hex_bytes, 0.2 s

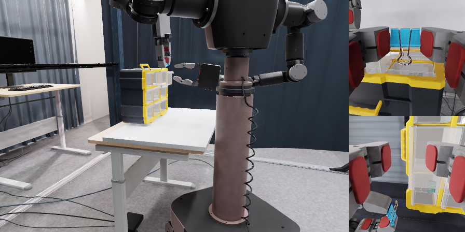R 7 61 1441, -96 -14 24, -14 99 2, 53. L -52 20 1305, 6 98 19, -36 20 -91, 40. Camera 355, 0 23 97, 100 0 0

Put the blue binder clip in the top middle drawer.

8008008008008008007EF7AA7AF78E8157E97D8A0C
